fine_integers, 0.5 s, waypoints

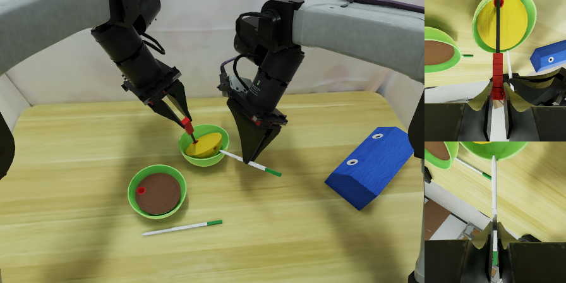R 268 -67 123, -35 39 -85, 26 -84 -48, 5. L 336 53 155, -9 -43 -90, 55 -77 31, 13. Camera -4 45 544, 58 -9 -81, -9 -99 5
26837,-6684,12325,-26068,-4666,3903,507,33551,5251,15503,26133,7639,-3020,1348

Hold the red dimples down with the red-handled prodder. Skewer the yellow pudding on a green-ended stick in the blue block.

26644,-6781,12359,-26085,-4609,3989,0,33534,5242,15524,26126,7636,-3031,0
